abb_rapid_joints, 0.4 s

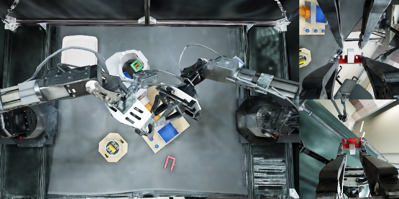R joints -29 7 28 104 81 97, 4 -17 296, -73 68 9, -44 -57 69, 24. L joints 14 2 -4 -39 69 -34, -24 10 300, -49 -48 -73, -39 -62 68, 42. Camera 7 6 846, 10 -2 -99, 0 -100 2
T_ROB_R: MoveAbsJ [-28.5,6.7,28.1,103.7,81.1,97.3], vmax, fine, tool0;
T_ROB_R: g_MoveTo 24.1;
T_ROB_L: MoveAbsJ [13.9,2.1,-3.6,-38.9,69.2,-34.3], vmax, fine, tool0;
T_ROB_L: g_MoveTo 41.9;

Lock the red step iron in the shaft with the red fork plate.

T_ROB_R: MoveAbsJ [-26.7,7.3,27.1,104.4,79.9,96.9], vmax, fine, tool0;
T_ROB_R: g_MoveTo 25.2;
T_ROB_L: g_MoveTo 0.0;
